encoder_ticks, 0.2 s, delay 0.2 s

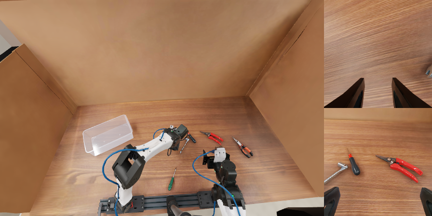R joints -3 2 8 -29 -1 -3, 217 -259 132, 92 -4 -39, -3 -100 4, 94. L joints -49 111 82 -52 -17 -29, 298 -14 86, 32 7 -94, -28 -94 -17, 34. Camera -48 27 900, 63 -1 -78, -5 -100 -3
2017,2068,2142,1718,2038,2017,94,1492,3307,2981,1456,1849,1719,34

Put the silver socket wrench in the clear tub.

2017,2068,2142,1718,2038,2017,94,1485,3497,3265,1328,1961,1829,33
